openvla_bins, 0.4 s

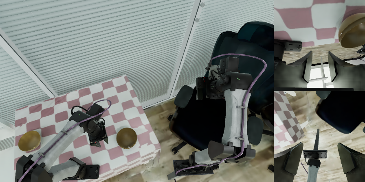R 345 29 762, -2 11 99, 100 -3 2, 87. L -182 278 824, 17 56 81, 92 -38 7, 39. Camera 953, -1 -55 -84

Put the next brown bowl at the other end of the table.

128 128 128 128 128 128 255 152 126 130 129 134 138 117
